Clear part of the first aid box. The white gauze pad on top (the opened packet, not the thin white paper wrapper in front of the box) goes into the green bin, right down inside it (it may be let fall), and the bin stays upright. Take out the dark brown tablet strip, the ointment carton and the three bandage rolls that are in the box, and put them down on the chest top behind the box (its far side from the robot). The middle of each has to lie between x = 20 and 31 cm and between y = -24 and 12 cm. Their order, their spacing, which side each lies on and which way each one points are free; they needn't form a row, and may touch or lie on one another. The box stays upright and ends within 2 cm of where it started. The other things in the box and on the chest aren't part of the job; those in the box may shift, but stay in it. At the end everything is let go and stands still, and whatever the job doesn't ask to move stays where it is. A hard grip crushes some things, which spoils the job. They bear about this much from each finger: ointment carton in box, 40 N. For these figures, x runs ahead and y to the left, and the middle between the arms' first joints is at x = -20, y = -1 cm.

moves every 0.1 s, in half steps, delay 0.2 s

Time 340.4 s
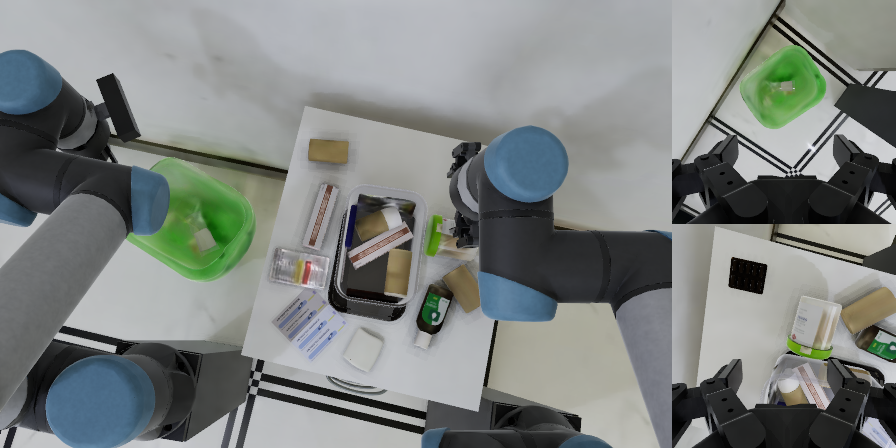C579 R543707300493599510510511401075 L412727323500600500541500409085

hold
hold
hold
hold
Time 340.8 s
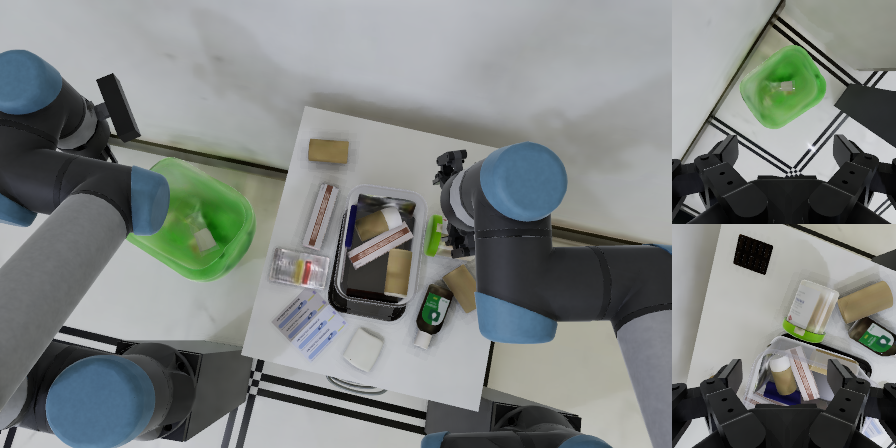C579 R540705299492599511515512402075 L412727323500600500541500409085

hold
R472516486503488503500
R413552452510460509500
R363582412516434516500
R375576408515438514500
R434540445509466507500
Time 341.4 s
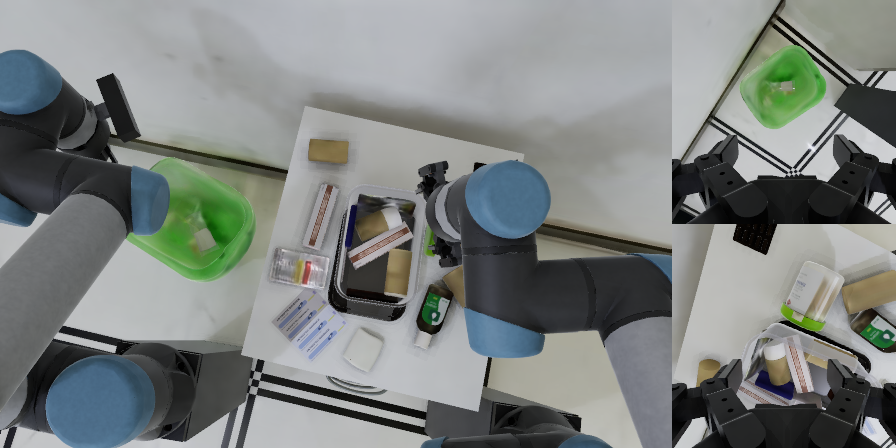C579 R528713292484598514533519408075 L412727323500600500541500409085

R483512483503490501500
hold
hold
hold
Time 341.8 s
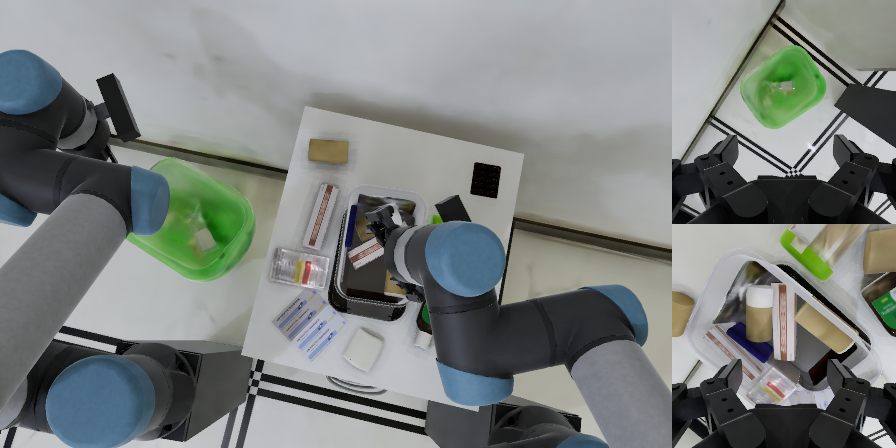C579 R519717285479597515546524415075 L412727323500600500541500409085

hold
R497514499498500501460
R496526501498500501460
R494534502498500501460
R494534502498500501473
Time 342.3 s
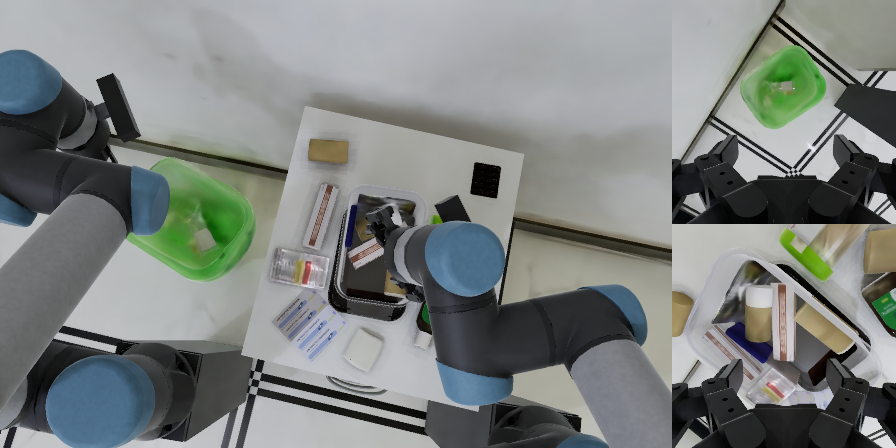C579 R519719285479597514546523414057 L412727323500600500541500409085

R494532502498500501490
R494532502
R494532502
R492534501
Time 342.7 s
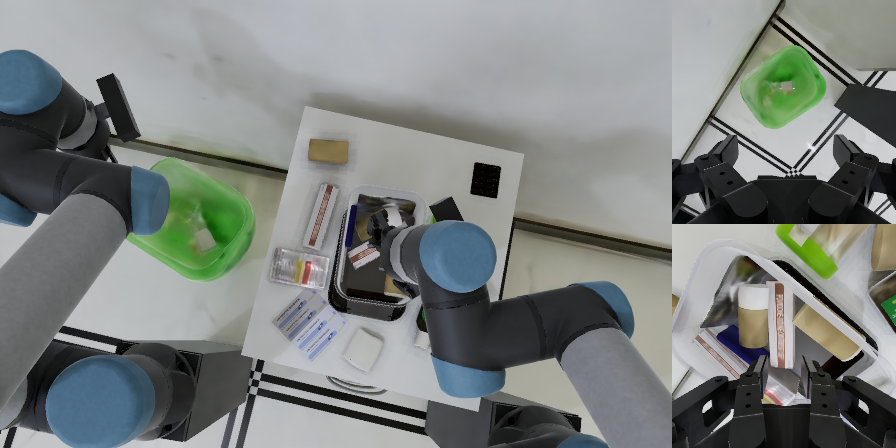C579 R518725285478597514546523414031 L412727323500600500541500409085

R492534503498500501500
R494532502
R494532502
R494532502
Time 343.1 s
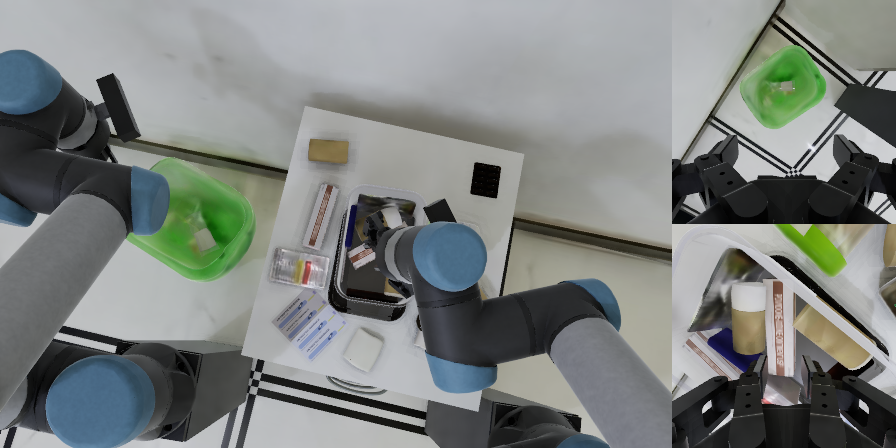C579 R517731286478597513546522414031 L412727323500600500541500409085

R492528503
R496520501
R496514499
R497508503498500501509
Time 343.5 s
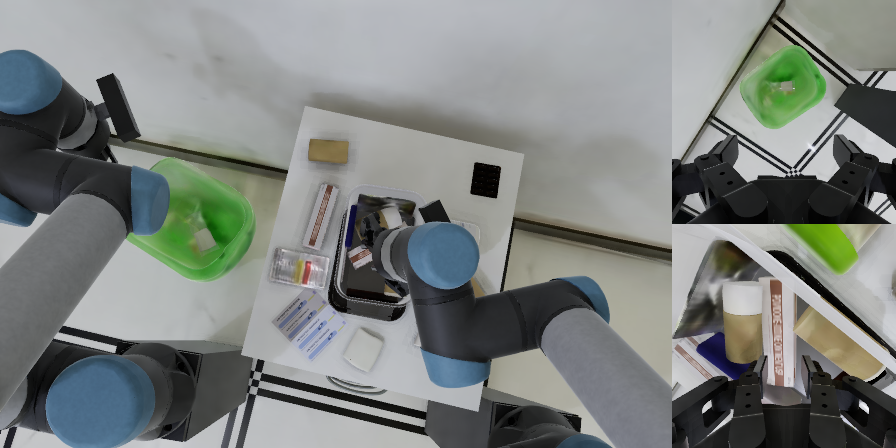C579 R516735287478597513546522414031 L412727323500600500541500409085

R494504508498500501509
R494502508500500500509
R497504503
R496510501
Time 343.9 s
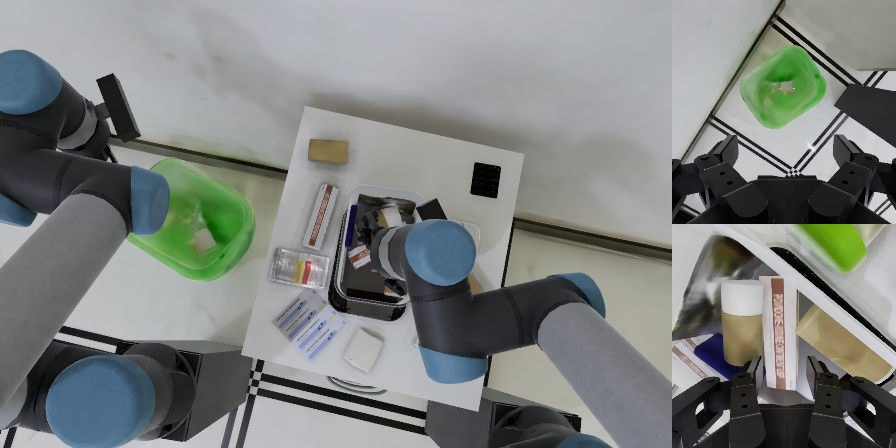C579 R515737287478597512546522414040 L412727323500600500541500409085

R496516501
R497516503
R499512503
R498506501
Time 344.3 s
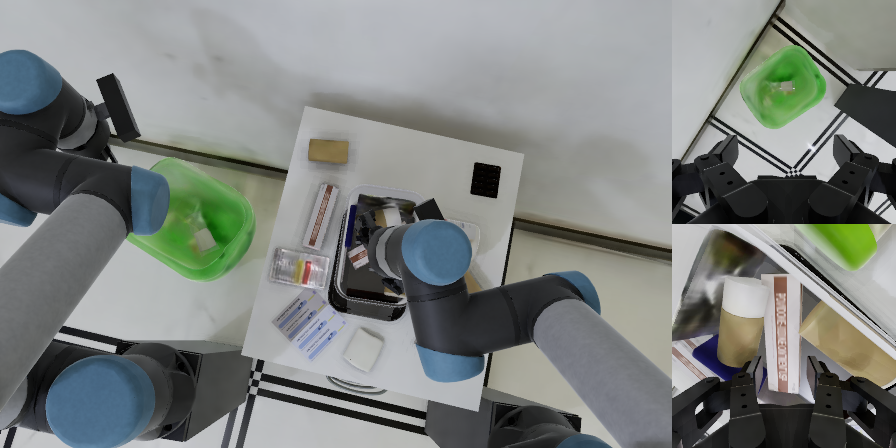C579 R515739288478597513546522414040 L412727323500600500541500409085

hold
R500502500500500500460
R500502500500500500460
R500502500500500500461
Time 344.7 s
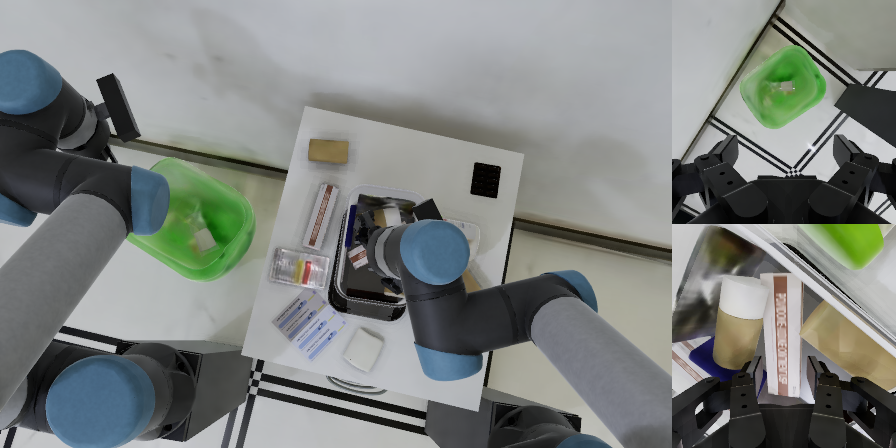C579 R515739288478597513546522414039 L412727323500600500541500409085

R501496497498500501471
R499500498498500501472
R500500500500500500472
R500500500
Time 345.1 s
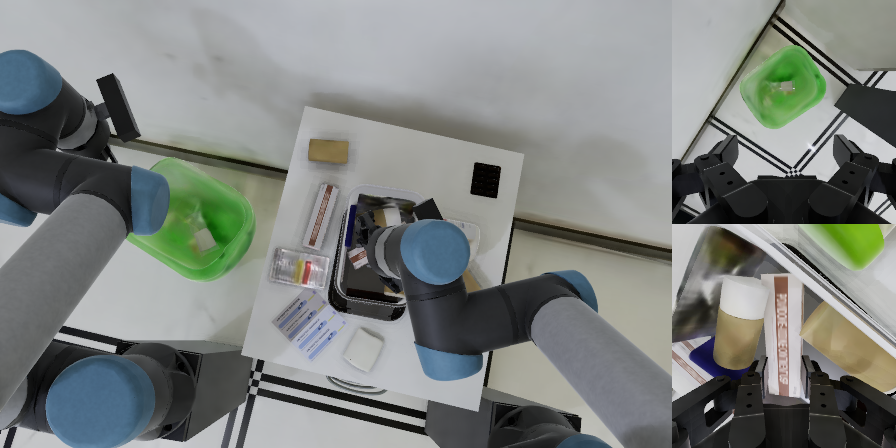C579 R515739288478597513546522414028 L412727323500600500541500409085

hold
R499496498
hold
hold
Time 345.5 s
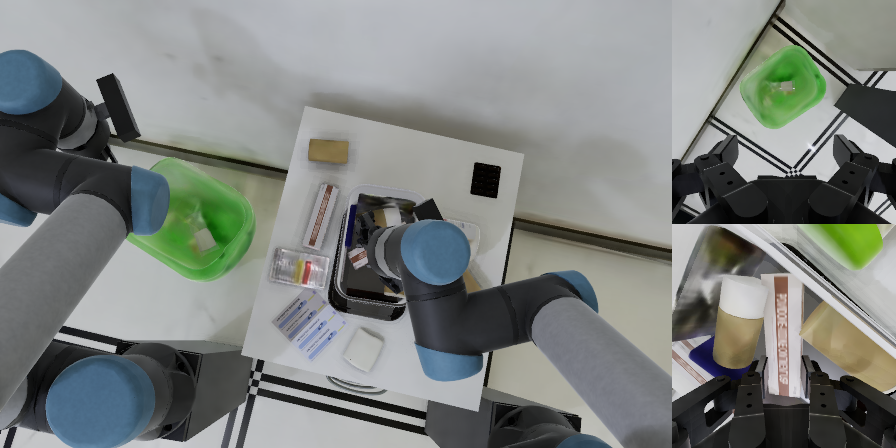C579 R515739288478597513546522414028 L412727323500600500541500409085

hold
hold
R500488500
R501478502
R501456502
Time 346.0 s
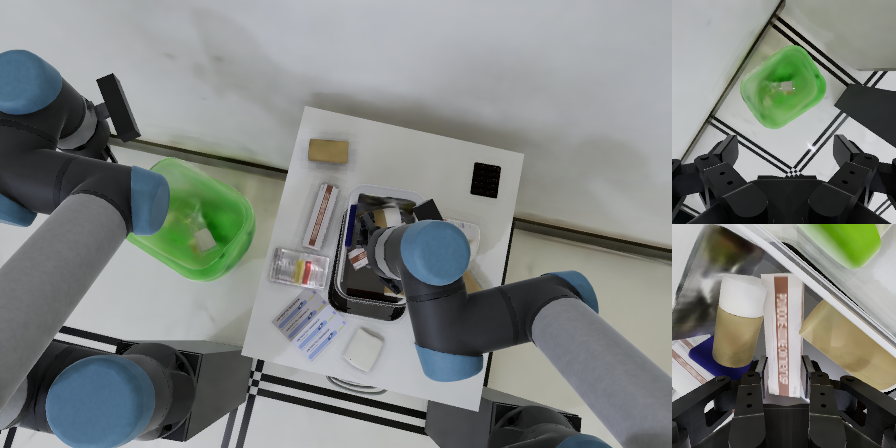C579 R515739287478597513546522414028 L412727323500600500541500409085

R499440503
R497410503
R493392505
R503384514500490500490
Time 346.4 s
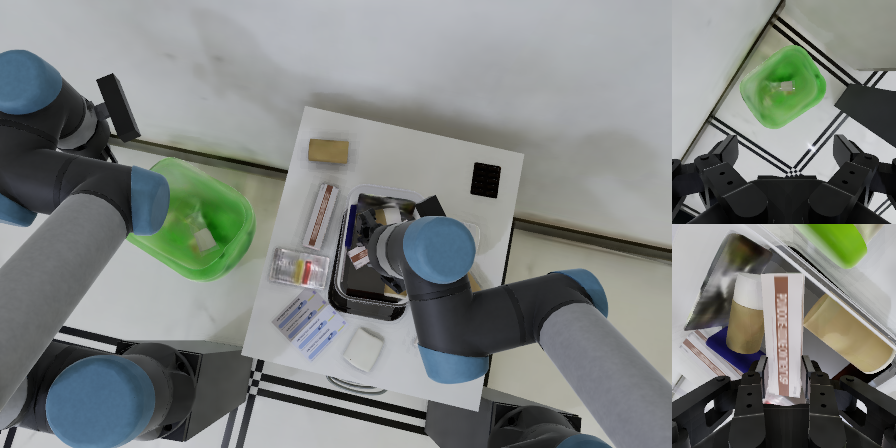C579 R515729287478597512546522414028 L412727323500600500541500409085

R512388523498480501490
R535404547498482501490
R549416561501494502490
R562428574
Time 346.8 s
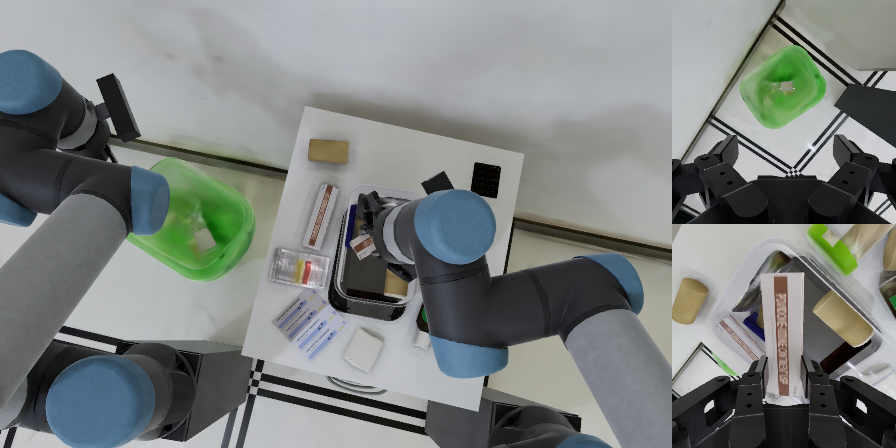C579 R516711290477597510552521417028 L412727323500600500541500409085

R564430573
R564430575
R564432573
R557438565
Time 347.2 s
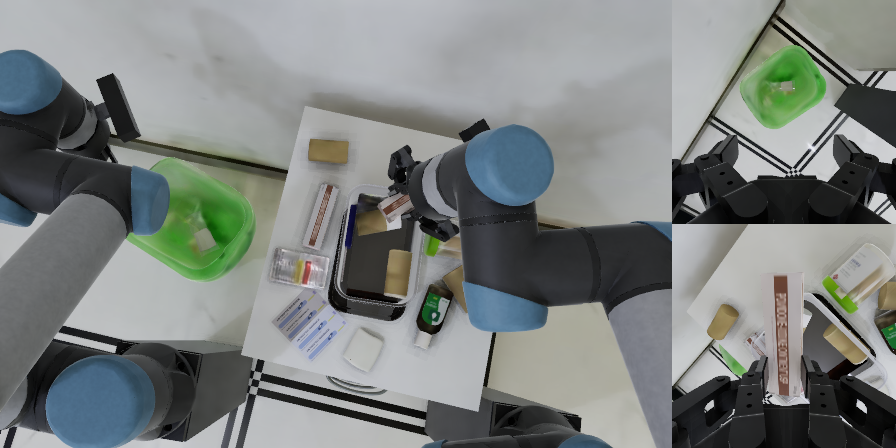C579 R528697304476597510553521418028 L412727323500600500541500409085

R552446558
R531468534
R514486516
hold
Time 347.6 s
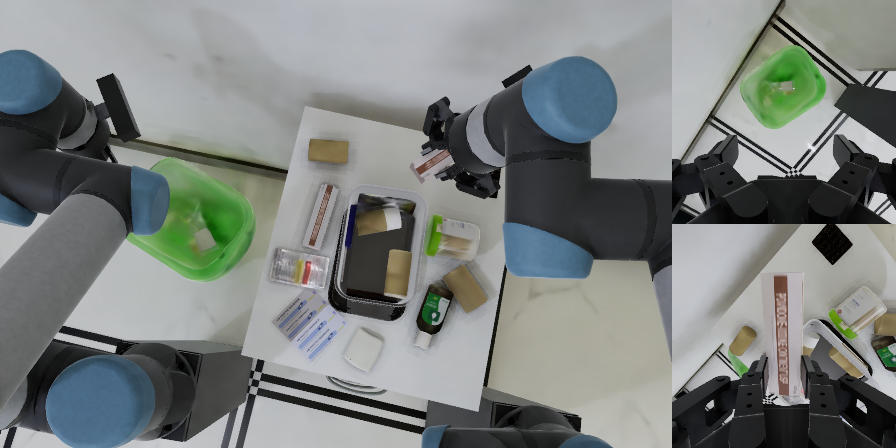C579 R536687313476597510553522418028 L412727323500600500541500409085

hold
R503512508
R505546521
R512592534
R516634541
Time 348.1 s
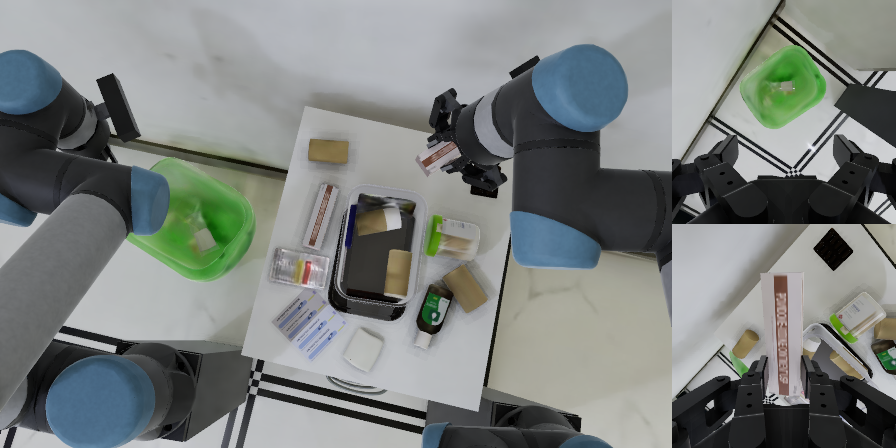C579 R537689315476597510553522418028 L412727323500600500541500409085

R519660538
R519670525
R520666510
R518648496
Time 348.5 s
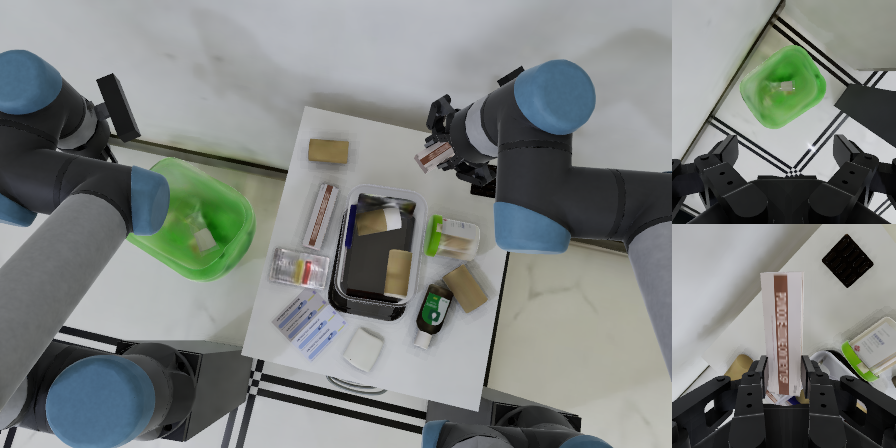C579 R540715322476597510553522418028 L412727323500600500541500409085

R513618489
R506574487
R504534492
R502510495
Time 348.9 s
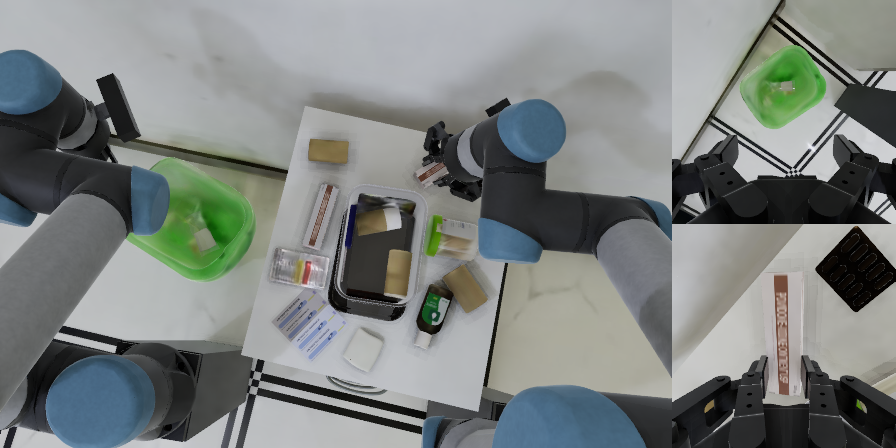C579 R542737321476597510553522418028 L412727323500600500541500409085

R501504497
hold
hold
hold
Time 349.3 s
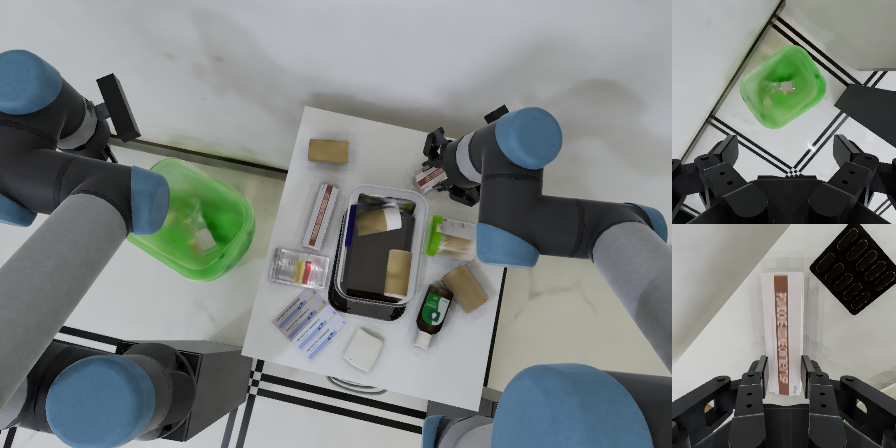C579 R543738321476597510553522418028 L412727323500600500541500409085

hold
R500506500
R500510500
R500510500
R499508498
R499504498500500500516
R499504498498500501516
R500502500498500501516
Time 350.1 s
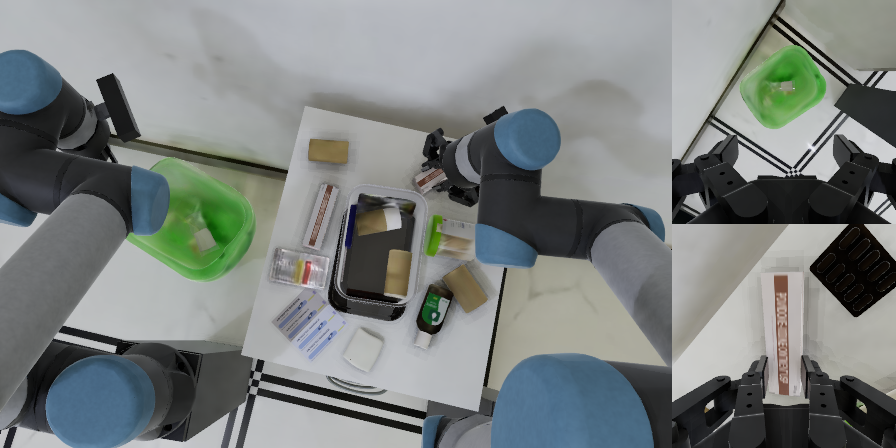C579 R543740321476597510553522418028 L412727323500600500541500409085

R500500500500500500510
R500488500
R500478500
R500454500
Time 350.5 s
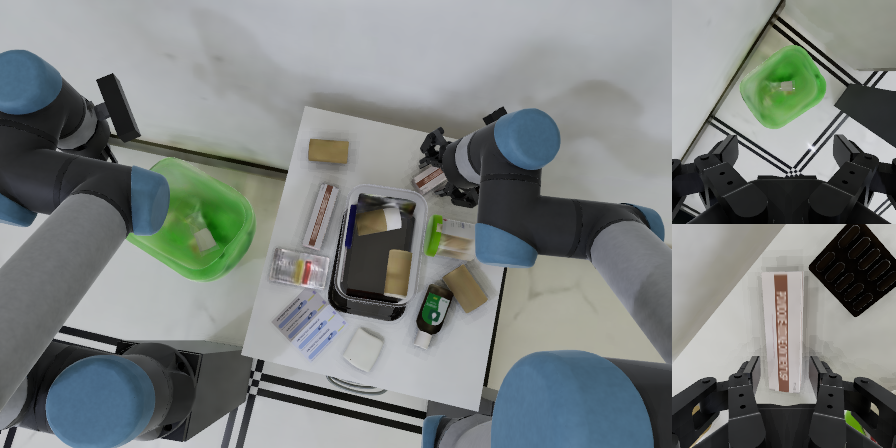C579 R543740321476597510553522418044 L412727323500600500541500409085

R501436502
R501412504507514495500
R501402504514528491500
R494398496519540487500
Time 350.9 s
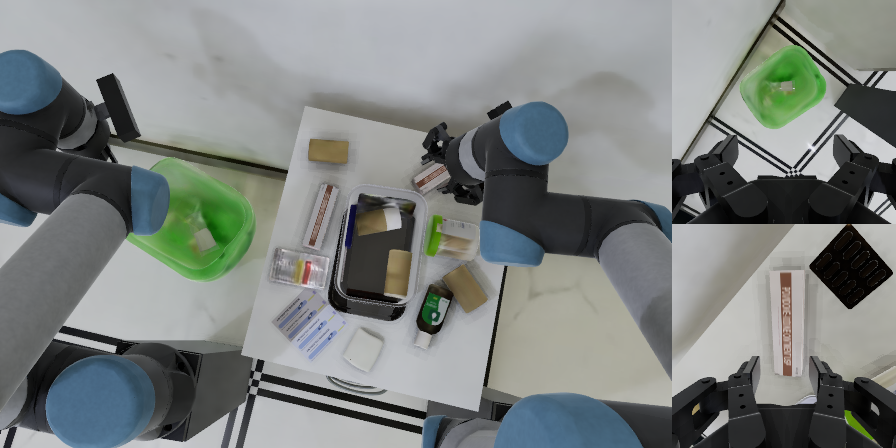C579 R543730321477597511552522417044 L412727323500600500541500409085

R487400486521540486500
R474420473521540486500
R467438467521538486500
R474470475512524492500
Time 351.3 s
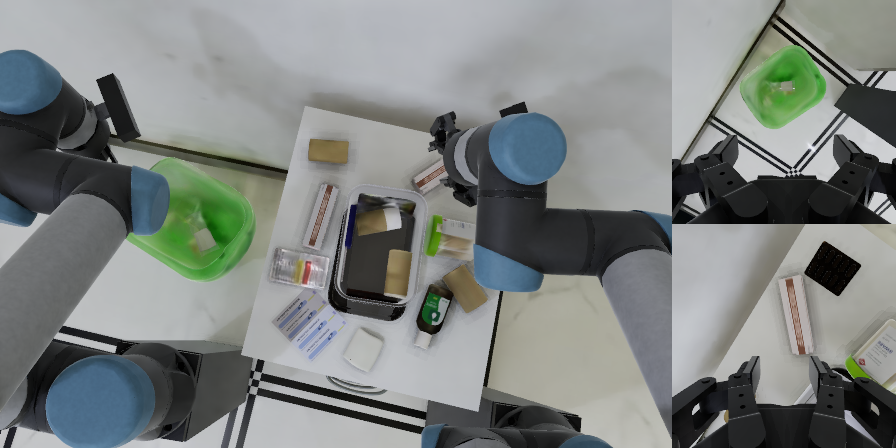C579 R541715319488596525534528410044 L412727323500600500541500409085

R490486489506510498500
hold
hold
R483506487499502498500
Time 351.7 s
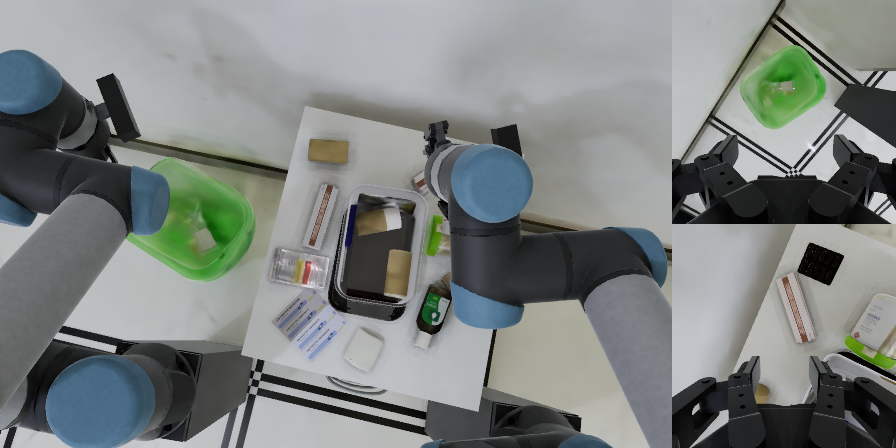C579 R538709316495594533523533408044 L412727323500600500541500409085

R447524457501504497500
R408544418502508495500
R391556388505512496500
R401552386505512496500
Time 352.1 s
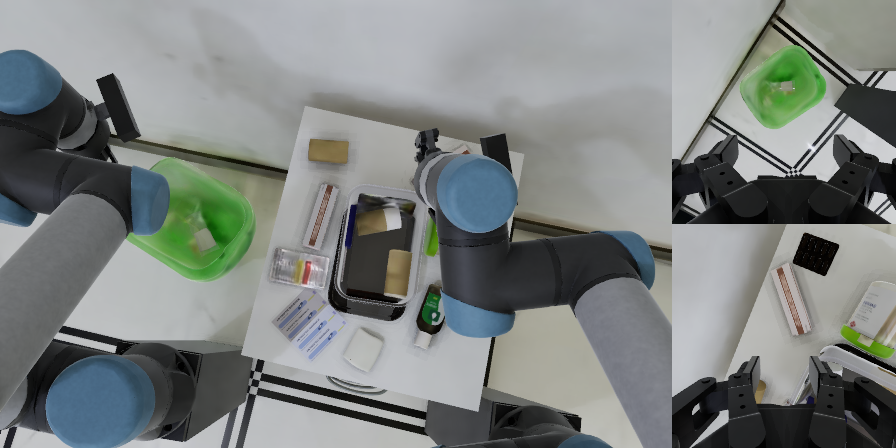C579 R530713309498594534521533408044 L412727323500600500541500409085

R434538413506508498500
R470518457
R494506487
hold
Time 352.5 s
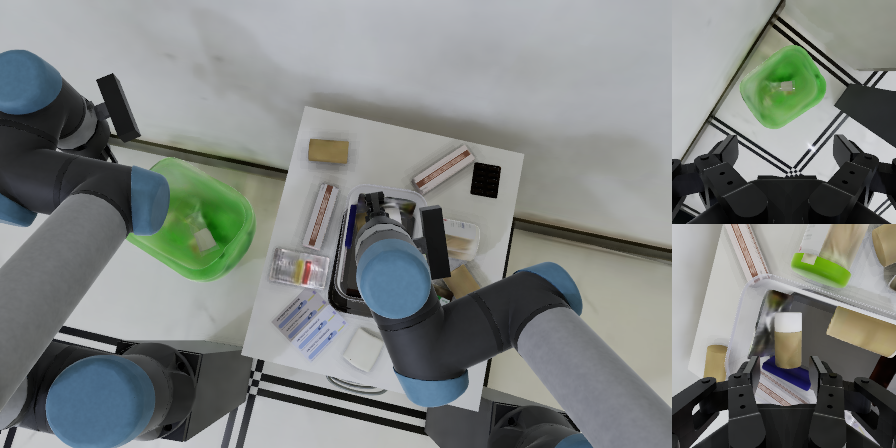C579 R516720293501593537517536408044 L412727323500600500541500409085

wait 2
R499512504
R501524508
R500532511
R502532512
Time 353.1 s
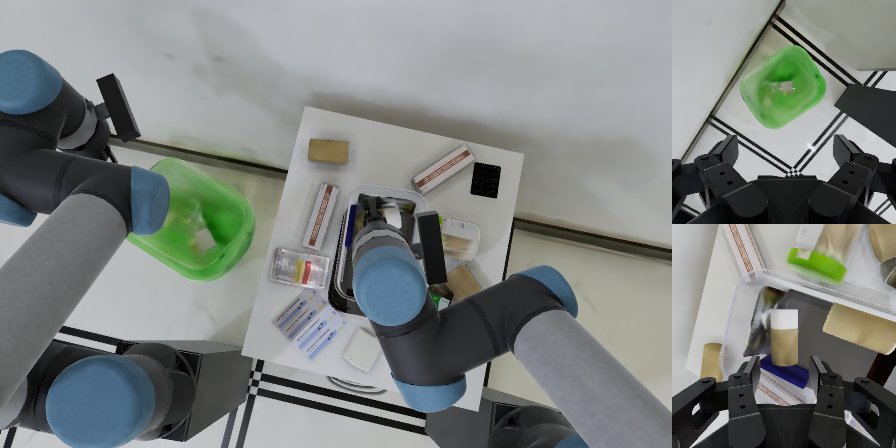C579 R516721294501593537517536408044 L412727323500600500541500409085

R500530513
R502532512
R502532512
R502530512
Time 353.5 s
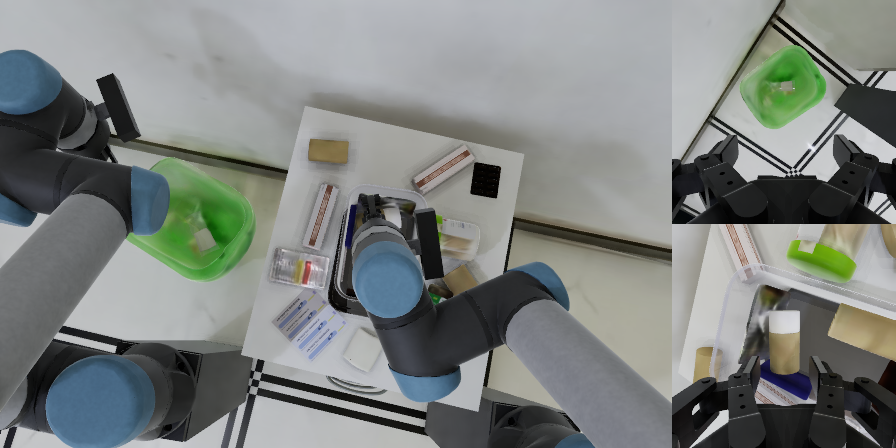C579 R516727296501593537517536408044 L412727323500600500541500409085

R502530512
R502530512
R502532512
R502532512
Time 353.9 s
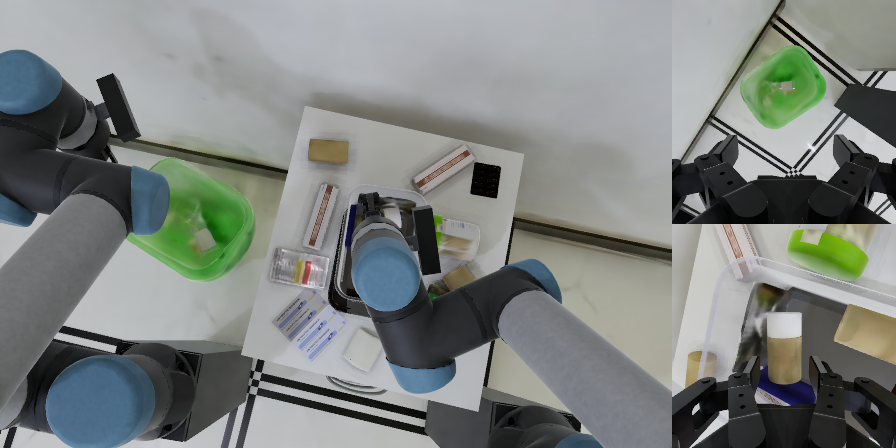C579 R517732298501593537517536408044 L412727323500600500541500409085

R502532512
R501524510
R501516508
R499508504
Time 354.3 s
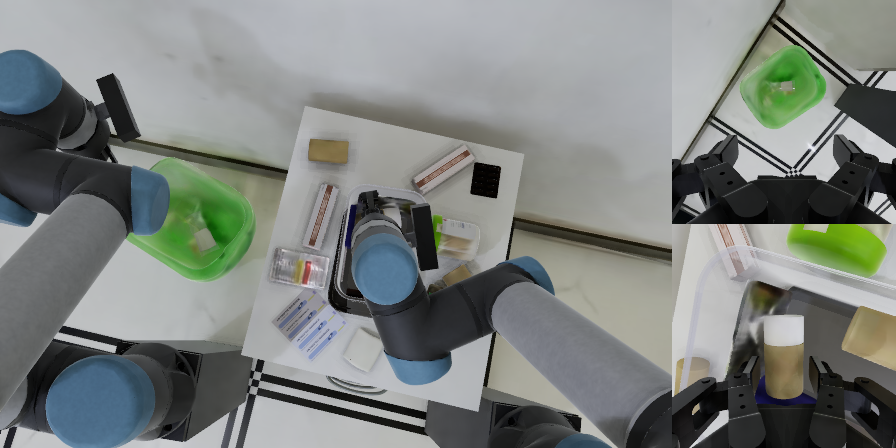C579 R517738300501593537517536408044 L412727323500600500541500409085

R501504504
R501500502500498500460
R501500502500498500460
R501500502500500500460
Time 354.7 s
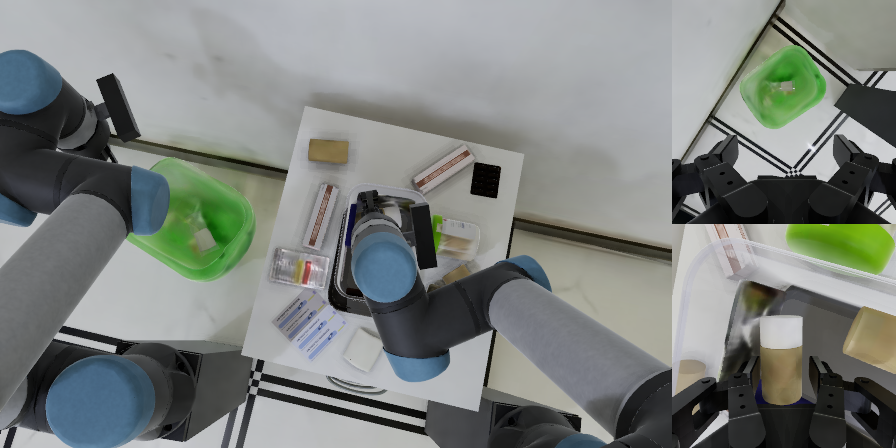C579 R517739300501593537517536408043 L412727323500600500541500409085

R501500502500500500472
R501500502500500500473
R501500502500500500473
R501490502
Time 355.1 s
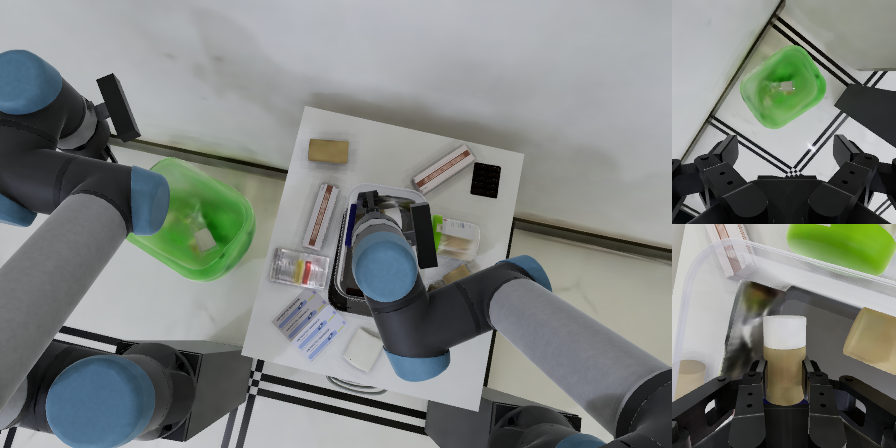C579 R517739301501593537518536408027 L412727323500600500541500409085

R500480500
R499458498
R501444497
R507418489
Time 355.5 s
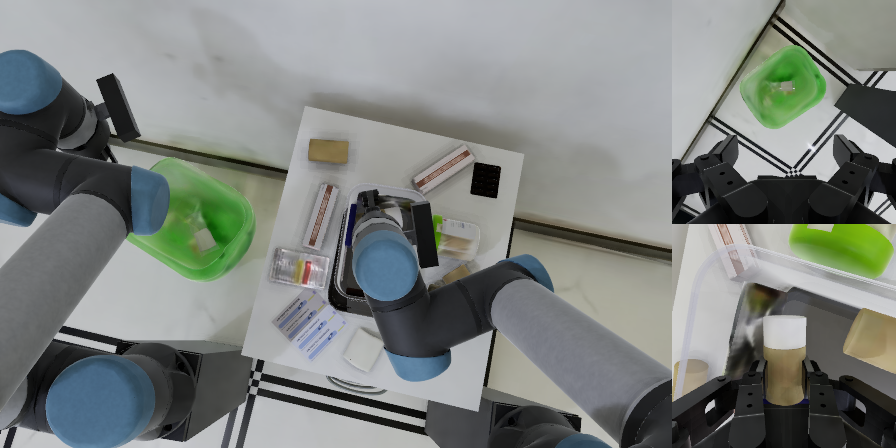C579 R517736300501593536517535408027 L412727323500600500541500409085

R512406479
R515394482485500499490
R514396493467500497490
R515404531456500494490
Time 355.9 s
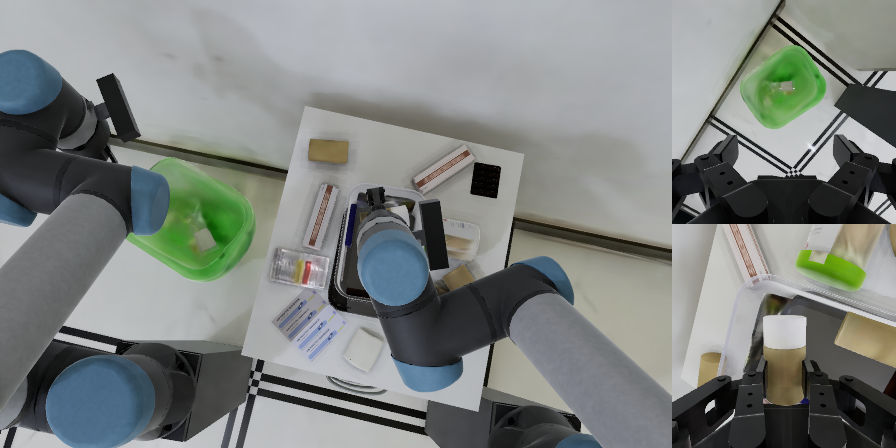C579 R519723298502594535517534408027 L412727323500600500541500409085

R515416556456500494490
R514434569466500495490
R511444562473500497490
R505470539489498498490
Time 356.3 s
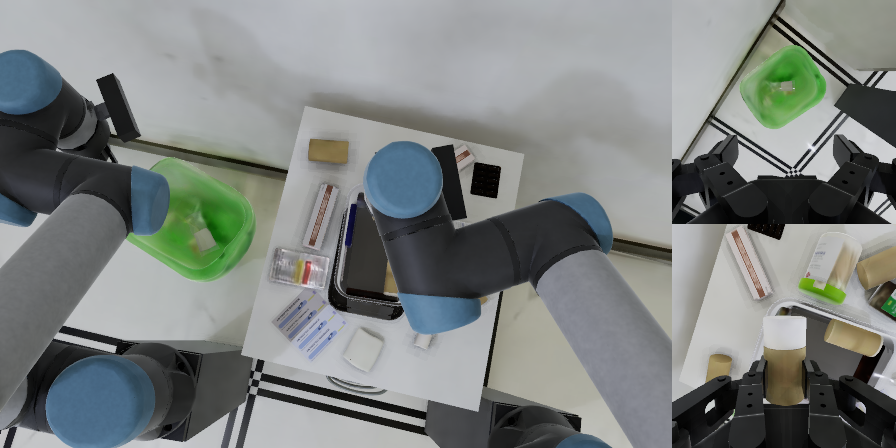C579 R522705305505600507518506402027 L412727323500600500541500409085

R502486518
hold
hold
hold
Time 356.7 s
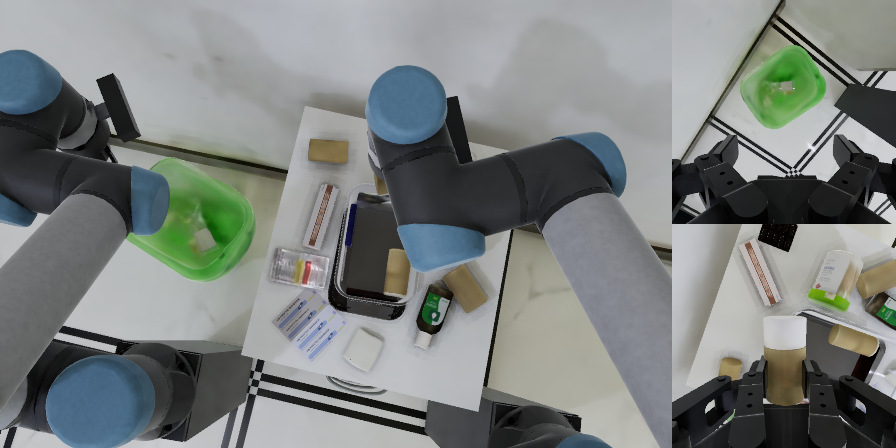C579 R523702309506600502518501402027 L412727323500600500541500409085

R499518515
R503570556
R509634599
R517680617
R523682602
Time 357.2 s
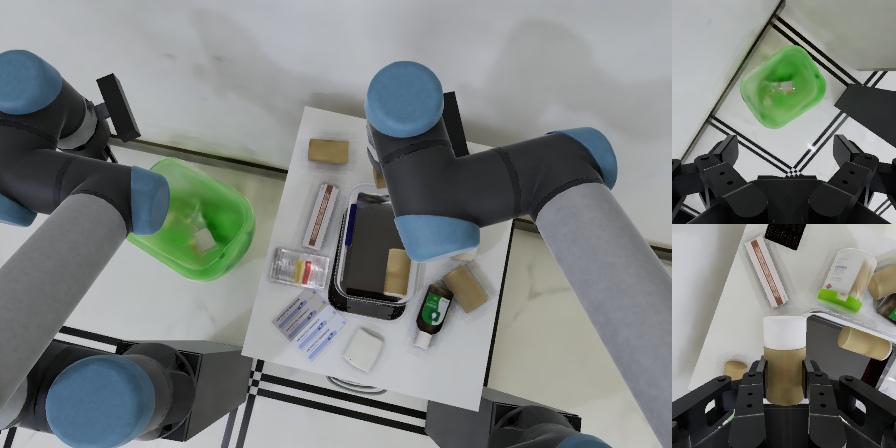C579 R523709315506600503519501402027 L412727323500600500541500409085

R519636567
R511566530
R501516510
hold
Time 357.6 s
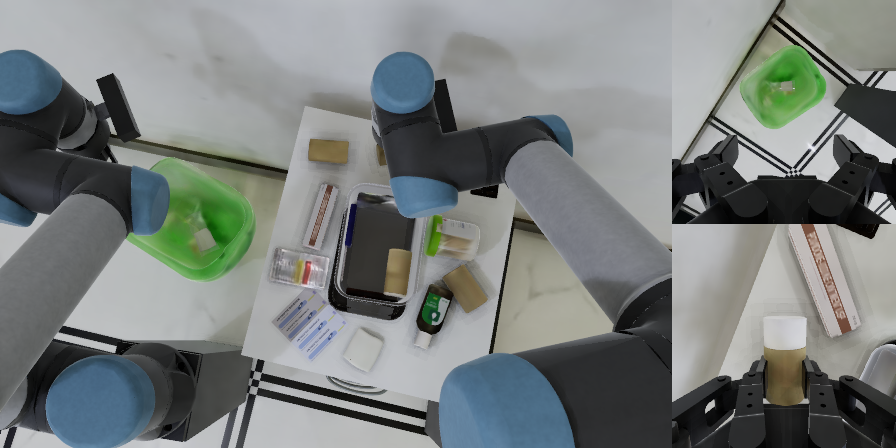C579 R526737331506600502519501402027 L412727323500600500541500409085

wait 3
R500506500
R500510500
R500510500
R500508500
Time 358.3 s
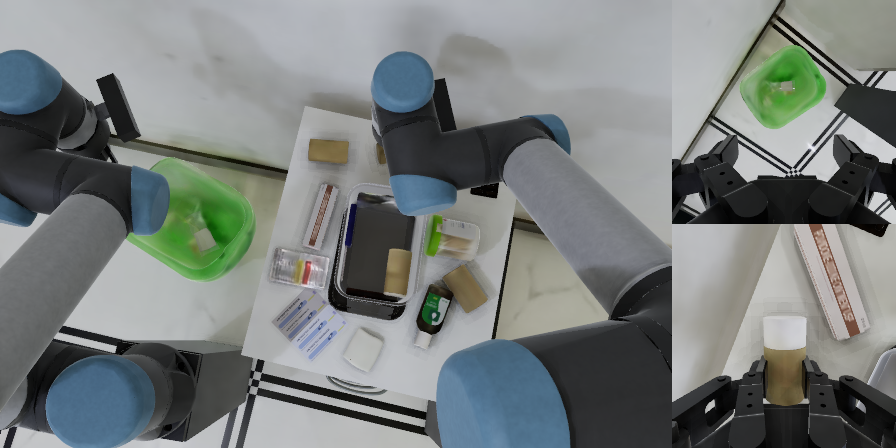C579 R526739332506600503519501402027 L412727323500600500541500409085

R501506497498500501523
R501506497498500501523
R501502497500500500523
R500502500500500500515
